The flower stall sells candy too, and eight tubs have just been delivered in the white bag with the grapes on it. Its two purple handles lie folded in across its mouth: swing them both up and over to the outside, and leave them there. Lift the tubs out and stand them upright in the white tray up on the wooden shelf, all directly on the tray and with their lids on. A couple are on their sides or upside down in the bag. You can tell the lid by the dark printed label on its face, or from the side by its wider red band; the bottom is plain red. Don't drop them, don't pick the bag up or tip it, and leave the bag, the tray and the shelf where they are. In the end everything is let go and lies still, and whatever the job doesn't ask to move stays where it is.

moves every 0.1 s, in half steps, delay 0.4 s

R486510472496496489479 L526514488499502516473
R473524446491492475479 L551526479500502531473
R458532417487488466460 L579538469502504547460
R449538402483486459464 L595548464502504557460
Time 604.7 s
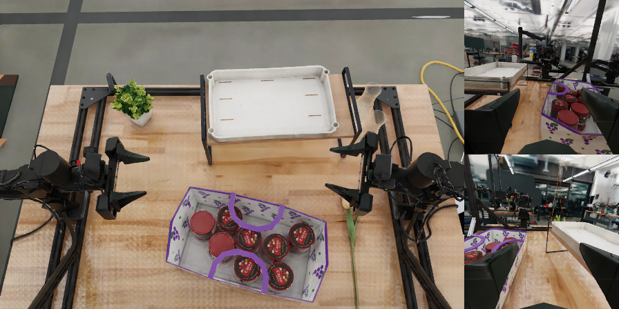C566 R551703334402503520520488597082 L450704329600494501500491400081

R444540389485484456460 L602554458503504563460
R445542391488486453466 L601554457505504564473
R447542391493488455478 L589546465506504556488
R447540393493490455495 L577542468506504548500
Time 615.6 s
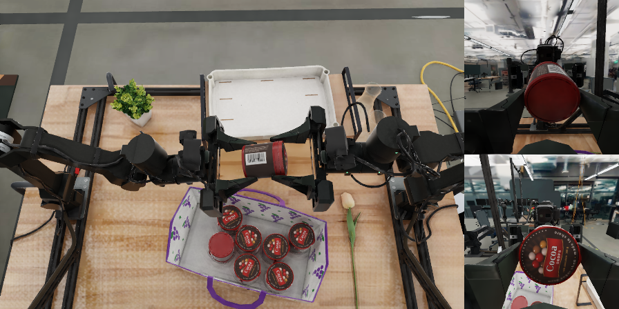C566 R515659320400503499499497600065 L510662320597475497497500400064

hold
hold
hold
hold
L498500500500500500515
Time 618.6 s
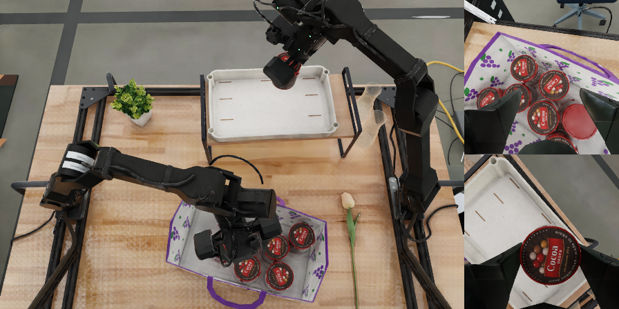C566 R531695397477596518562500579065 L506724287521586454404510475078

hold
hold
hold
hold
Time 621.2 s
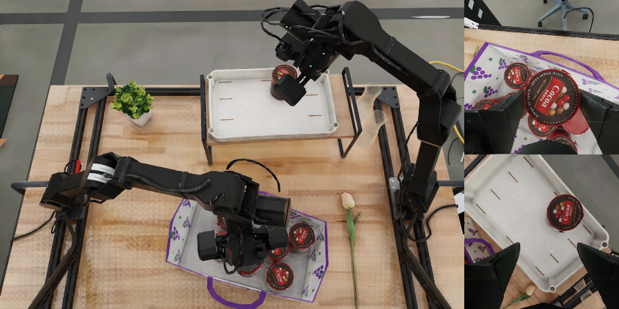C566 R537690379479596516561500579075 L504717286512589456402503481065

R476540376496500493500 L459446607501434506490
R460558386496498489500 L466452611500432502490
R443576404497500495500 L475464615500432500490
R435584411 L481470616500430500490
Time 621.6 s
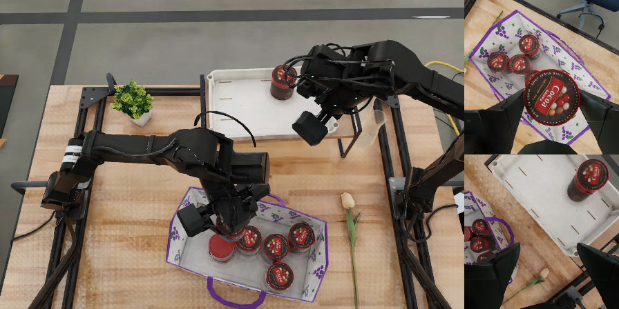C566 R542686353475595518561501579075 L496701304519592465417497445065

R430588419501500504500 L492480620500430498490
R428586419 L501488622499432496490
R428586419503498504500 L513500622497432495490
R428586419503498505500 L520508625496432493490
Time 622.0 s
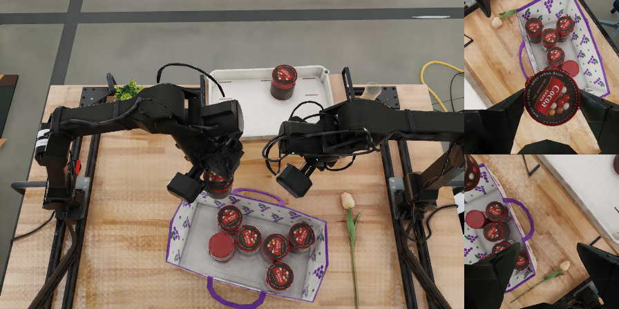C566 R534698331479596516560500580075 L489692326531593479451497413065

R436578428 L521512612496440493490
R441570435 L521512600499448494490
R455554450500500502500 L517508574499460494490
R465542460 L512506559499468496490
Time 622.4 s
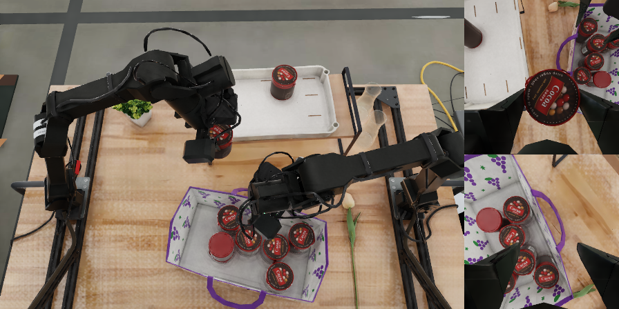C566 R519715314476595518560500580075 L490691350539592497497498400065

R482520481 L507502531500482498490
R495506495 L502498512500494498490
L500498500
hold
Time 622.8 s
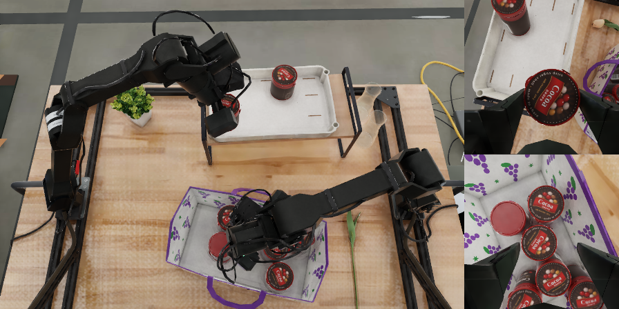C566 R509729302475595519559500580075 L493694368540591510530497405065

hold
hold
hold
R498524500 L502506500
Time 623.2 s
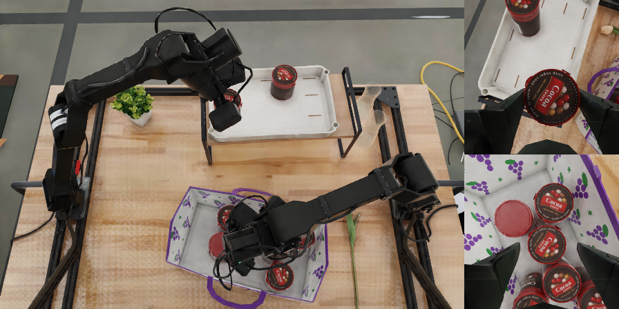C566 R507731301474595519560500580075 L494694370540591512535496407065

R498546498498500502500 L504514501
R498552500 L504538499
R498546498 L502558500
R498536498 L502558500
R500534500 L502544500
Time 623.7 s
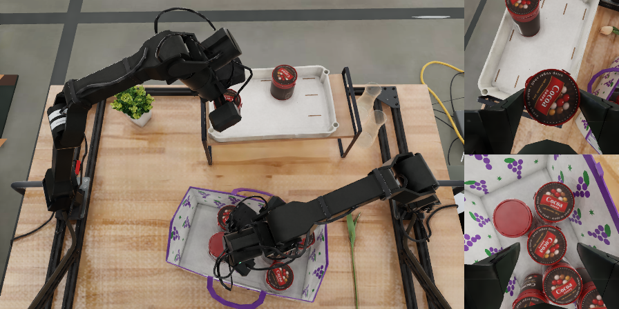C566 R507733301474595519560500580075 L494695370541591512535496407065

R500520500500500500477 L500522502502500500514
R500510500502500500477 L500510500500500500511
R500502500500500500486 L500504500500500500508
R500502500500500500489
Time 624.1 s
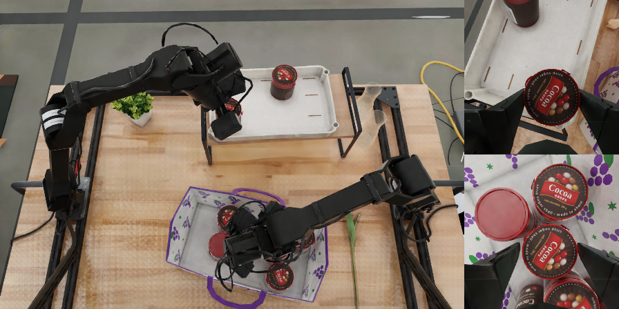C566 R507742301473595518560501580075 L494705370540591512535496407065

R500502500500500500489
R500502500500500500489
hold
R502466502 L498468500
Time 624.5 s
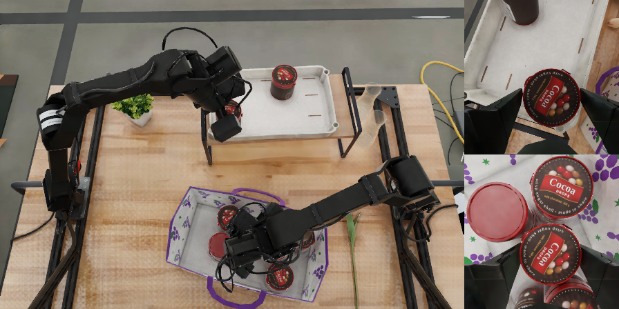C566 R507743301473594519559501580065 L494706370541590512535497406075

R502430502 L498436500
R506392509 L486424472495496503500
R516374517 L473434446489490508500
R534380544500500500490 L461492418484484511500
R553394567 L453542403480480512500
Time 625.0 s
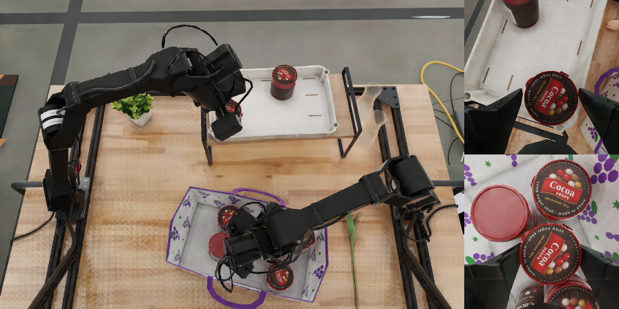C566 R507740301473595519559501580065 L495703370541590512535497406075

R562408583500498498490 L458570394479480515500
R567414584 L462566394480480514500
R566422592 L469566392482480514500
R561428598 L481568388483478516500
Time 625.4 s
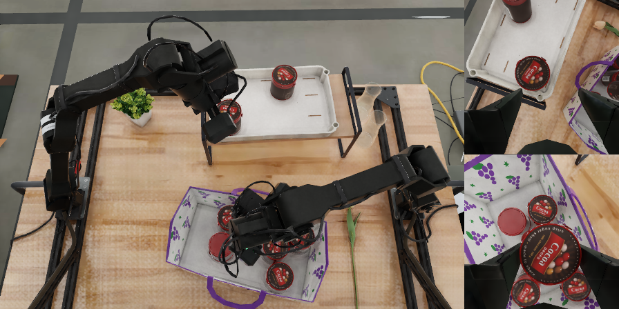C566 R512717307474595519560501580065 L488694358535593508542492410075

R550440612 L497566386487476517500
R543452620502498500490 L507566388489476517500
R529470631 L520566390492478518500
R517484633502498502490 L529564392492478518500
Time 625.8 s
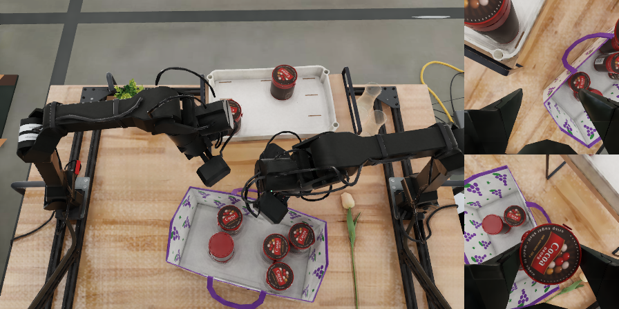C566 R524700324475595518559501581065 L481707336524597501556487418075

R505500624503498504490 L531554402493480516500
R498510609 L527548413495482515500
R495512583502498502490 L523536434496486511500
R493508565 L518528449498488509500
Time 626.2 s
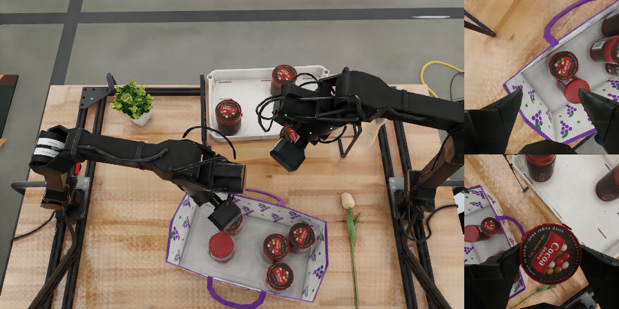C566 R532692349475595518559500581065 L483720313512599499570491429075

R494502532 L509516474499494504500
R498498511 L502506491
hold
hold
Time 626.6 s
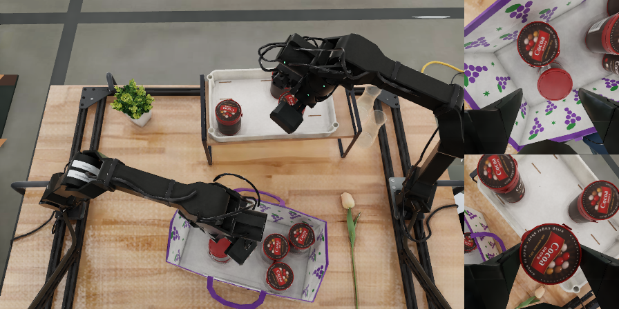C566 R532695370474595518558501582065 L488729297503600498579496438075

hold
hold
R502506500502500502490 L500524498500500500506
R502512500 L500548498500500500506
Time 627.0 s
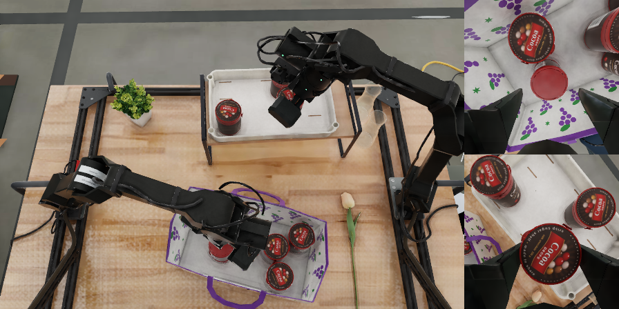C566 R531695372474595518557500582065 L489731295502600498580497440075

R502536500 L502554498
R500558500 L502546500
R498558502 L502536500
R498544502 L502534500
R500522500500500500514 L502522500500500500472
R500508500500500500512 L500510500500500500472
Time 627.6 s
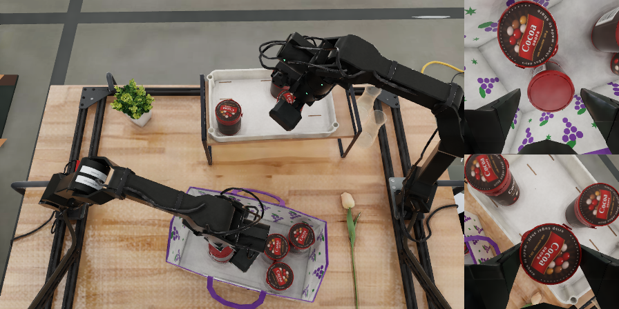C566 R532700372473594519557500582065 L489739295502600498580497440080

R500502500500500500508 L500502500500500500482
L500502500500500500489
L500500498500500500489
L500500500500500500489
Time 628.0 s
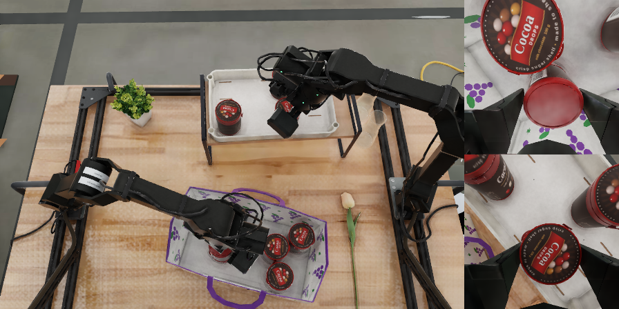C566 R532707372473594519557500582070 L489744295502600498580497440067

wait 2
R502468498 L498466500
R502434498500498502500 L496430501
R500416469510484518500 L501390504502502489490
R496414444519472533500 L504370509502506481490
R494422422525464544500 L516376519504514458490
R495432417528462547500 L522388528504522440490
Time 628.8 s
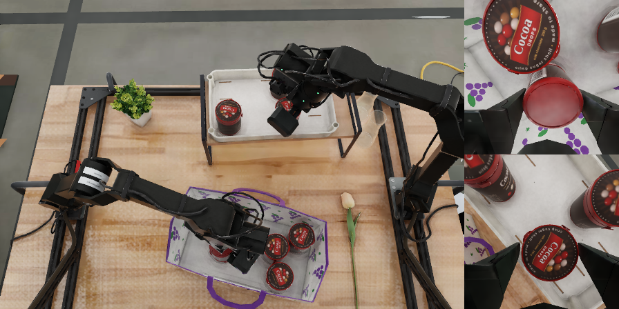C566 R532703372472594519557500582075 L489740295502600498580497440064

R495436415529460549506 L529402531506524429490
R497434415529460549506 L529412531506524429490
R498432413527462552505 L527416531508522431490
R498432411525464552500 L527414533512520430490
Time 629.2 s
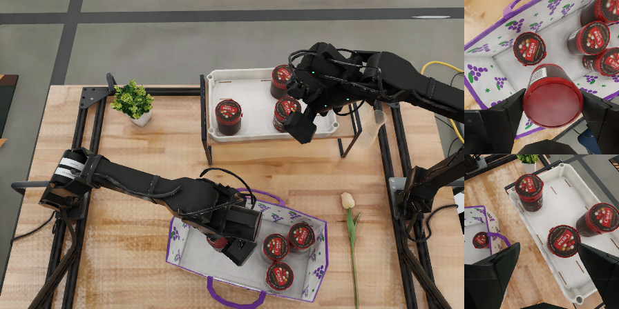C566 R531687361448582523541500591075 L491717297521598498573483434064

R498432413524466554500 L525412534516516429490
R498430413522468555500 L525410532518512427490
R498438423520470549500 L523412532520508428490
R499444429518474545500 L521412532522504430490
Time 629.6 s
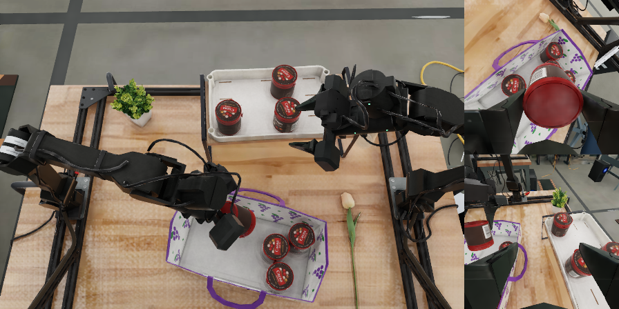C566 R529672341414549515512490599081 L498699305568573494541454421064

R501460447514480536500 L519414533527500431490
R501468457510484527500 L518414535526496429490
R500482480505492513500 L516422529525496435490
R498494492 L513430524523496442490
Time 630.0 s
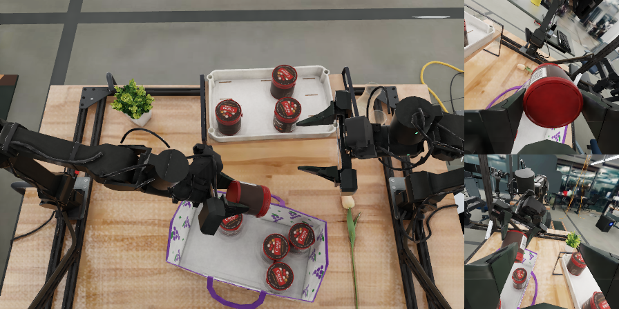C566 R528661327402519502498479598081 L504685310592538494514452414064

L510444518517496456490
L507458515513498465490
L504476509506498480490
L500492502503500493490
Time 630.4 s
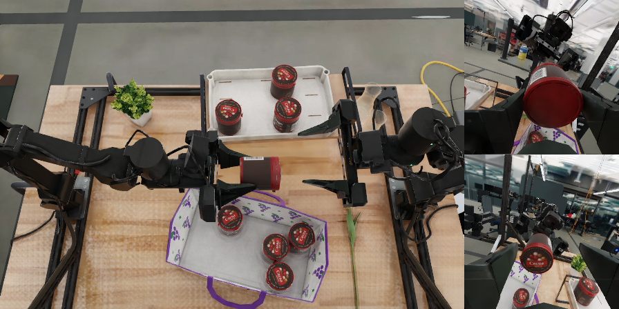C566 R527655320400503493493473596081 L510669317600493498496466406064

hold
hold
hold
hold
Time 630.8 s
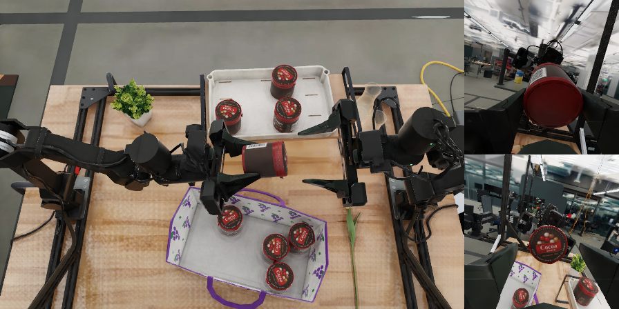C566 R527655320400503493493473596081 L512662319596474497490475404064

R480508500
R460518502
R453518502
R457512501
R465506501
R469506500
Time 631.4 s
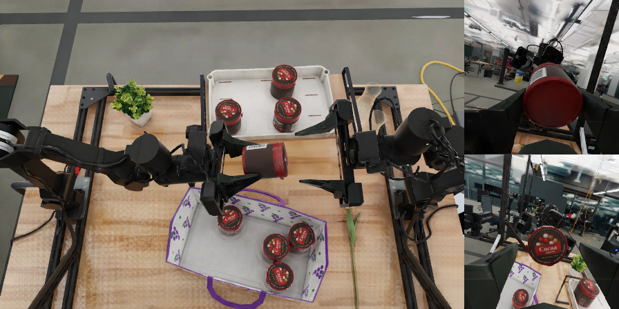C566 R524657320400503493493473596081 L512662319597474497490475404064

R482504500500500500471
R492500500500500500471
R498498500500500500482
R498498500500500500489
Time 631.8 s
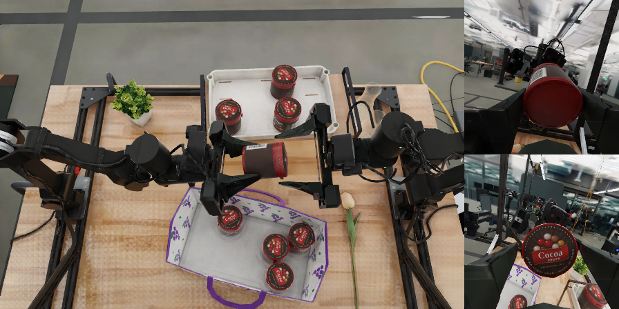C566 R517659320400503493492473596081 L512662319597474497490475404064

R500500498500500500489
R500500500500500500489
hold
hold
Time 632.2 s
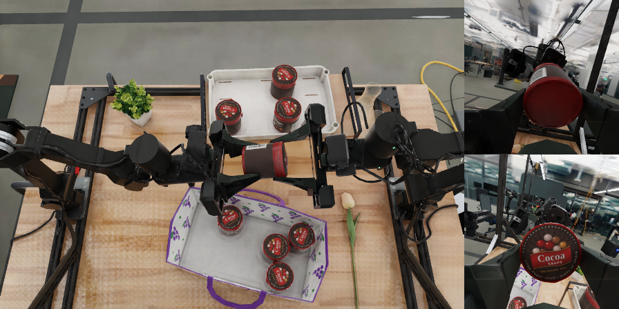C566 R515660320400503493493473596064 L512662319596474497490475404064

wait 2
L500500500500500500515
R498500500 L498500500500500500515
L498500498500500500512
R498498500 L498504498
R525496511499504496490 L471520500497498505500
R553496522498508490490 L443532502495498507500
R557512566492520473490 L453562498484492530500
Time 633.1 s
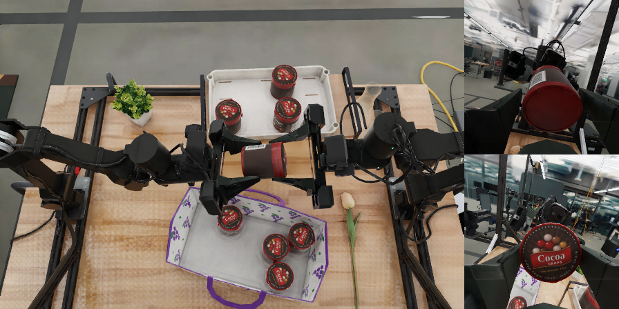C566 R515660320400504493492473596064 L512661319596473497490475404077

R544532603487532456490 L477586497474486550500
R540542622485538448490 L493598495467482560500
R539542621485538448490 L497600495467482560500
R539542621482538451490 L496594493471478557500
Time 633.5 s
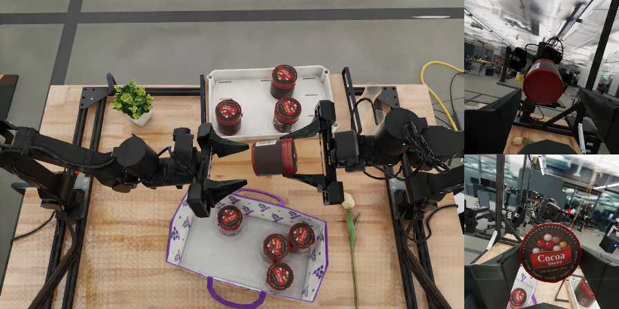C566 R521660324401510497495474596064 L505665319597477499492473404077

R539544621480538451490 L496602493474474561500
R541542620476538452490 L494610493480468561500
R542540622472540455490 L492614491486466560500
R541540620469540457490 L493618493495462556500
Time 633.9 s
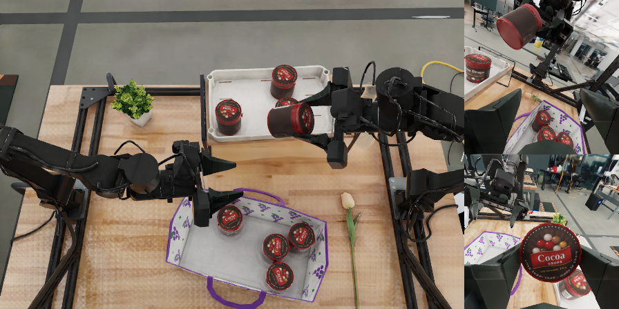C566 R530668348412544520513483598064 L501684318598518512519456412077

R541540618467540458490 L492620491503458554500
R538538606470536461490 L491608494508460549500
R536532595473534467490 L491594494509464543500
R527526572479526476490 L493572495507472531500
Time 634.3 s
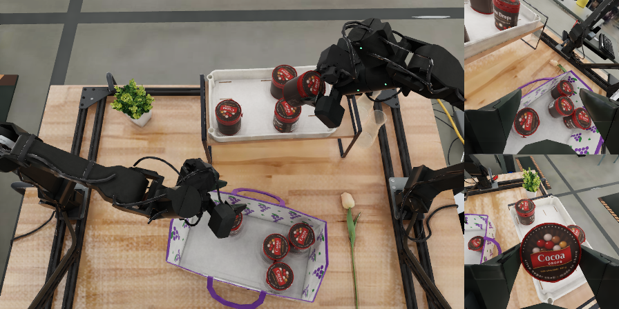C566 R539676372439573530536492593064 L499706316576558529556463426077

R522518555484520481490 L495556497507478523500
R510510529492510489490 L496530499505490513500
R504502509 L498508500
hold
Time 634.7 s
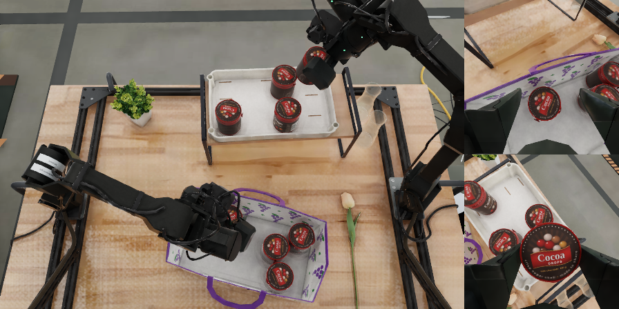C566 R547683392467591524556499583064 L496726314544575549581489443077

hold
hold
hold
R500524500493500495490 L502522500
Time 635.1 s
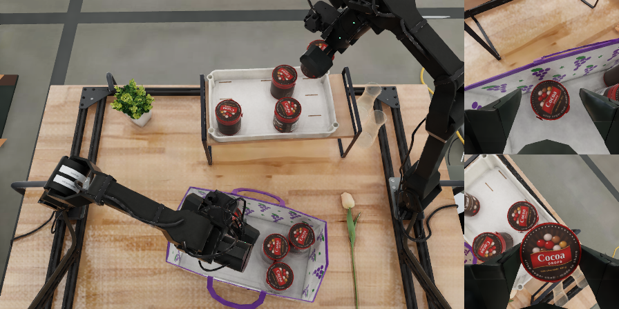C566 R549685397474594521562499579064 L495731314534577554586498449077

R502548500487500488490 L504546497
R500568500490500490490 L502552500
R500576502495500495490 L500544500
R498570502 L500536500
R500556502 L502532500
R500542500 L500520500500498500475
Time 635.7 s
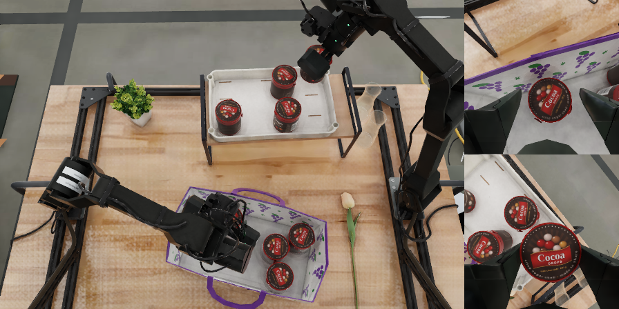C566 R549691397478596516562501579064 L496736314534577554586498449077

R500534500 L498510500500498500475
R500518500500500500514 L498504500500500500484
R500506500500500500512 L500502502500500500488
R500502500500500500509 L500502502500500500488
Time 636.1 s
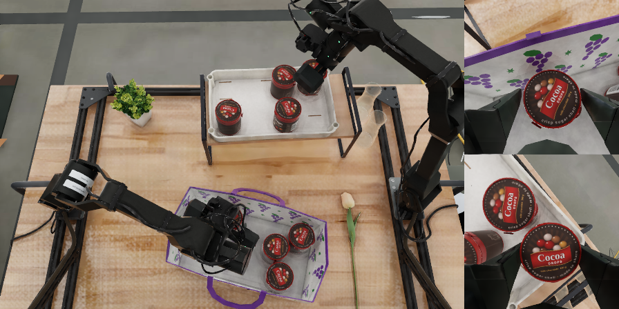C566 R549704397480597515562501579064 L496743314534577554586498449073

L500500500498500500488
hold
hold
hold
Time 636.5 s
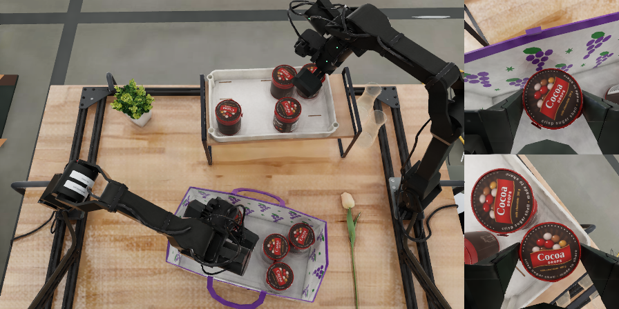C566 R549707397479597515562501579074 L496744314535577554586497449065

hold
R500464498 L498466500
R502432498 L498432500
R504414471502486502500 L499390504
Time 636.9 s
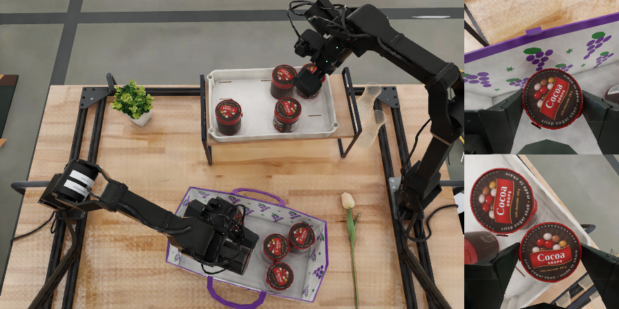C566 R549707397479597515562501579074 L496744314534577554586497449065

R506416440502470502500 L497368507
R504460403500448500500 L502364528500506498490
R503504379495436497500 L506370548498510498490
R503528367495430497500 L512386575496514499490
R505526366498430500500 L515394591496516499490
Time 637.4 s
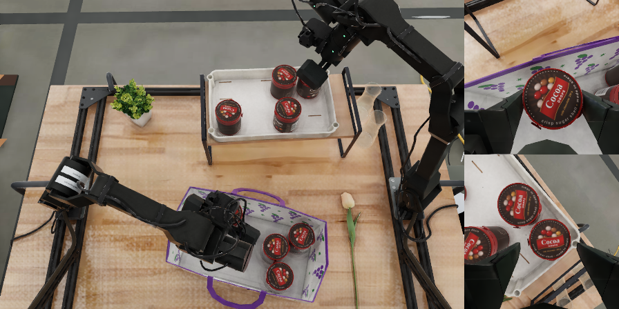C566 R550694394478597515557500582074 L496729314534578553586498449065

R501528369498428502500 L517404601496520499490
R497532370498428502500 L517406603496520499490
R491534369498428502500 L518418609498522498490
R485538370498430502500 L520428616502522498490
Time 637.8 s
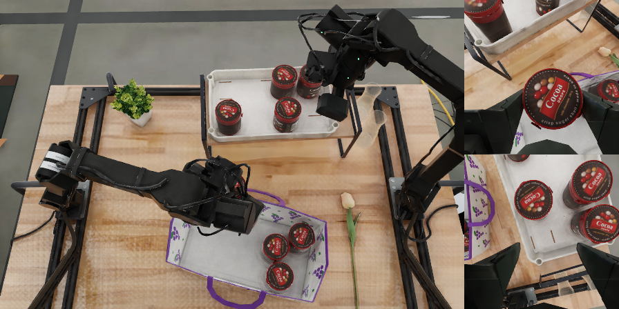C566 R550693370475597502517503599074 L498705325538579548582495443065

R478542374497430505500 L522446624509522492490
R472546375495428505500 L525456630512522487490
R465550379495430505500 L527478631514524489490
R459552382495430505500 L525490632516524490490
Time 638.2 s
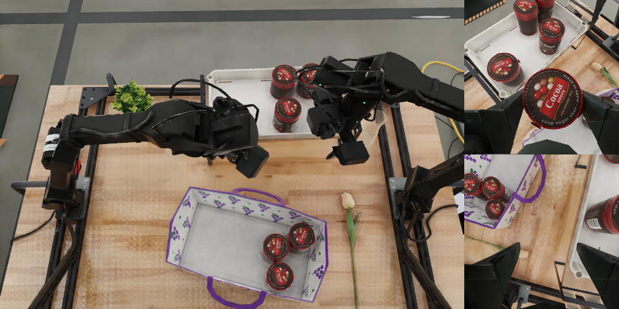C566 R549700344476596487467504594074 L502688347544581539573492432065

R454554385495432507500 L522502618519522492490
R452556387495432507500 L522508606517518492490
R453558389495432507500 L519506582513514493490
R451556390495432507500 L513504563511512494490
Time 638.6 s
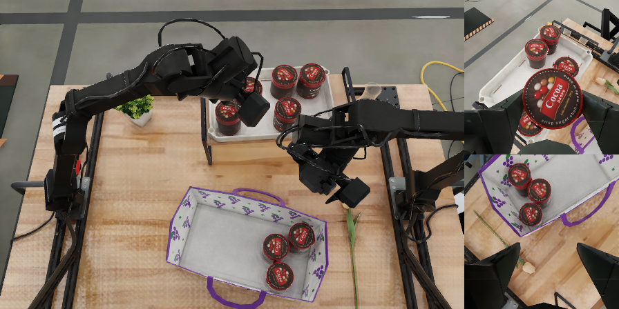C566 R543709319483595473426505567074 L507683373556575535561492421065

R455550401495440507500 L507500531505506495490
R461544410495446507500 L502496510
R470536433497458505500 L500494498
R476528446498468502500 L500496500
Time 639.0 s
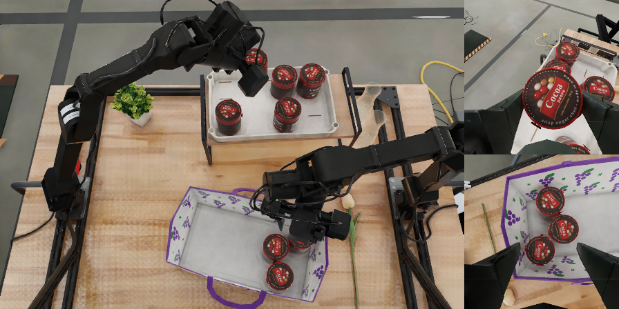C566 R533721296494593464403503525074 L511686393563569534551497414065

R486514472498484500500 L500496500
R496506491 L498496500
hold
hold
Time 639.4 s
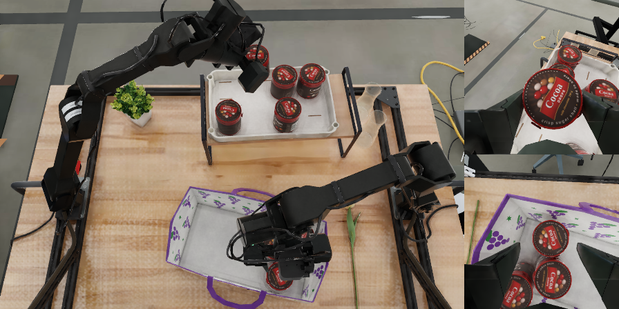C566 R525729280504592460401500490074 L512686395565568533548496413065

hold
hold
R500524498500500500506 L502516502499500504490
R501546496500500500506 L503532504496500509490
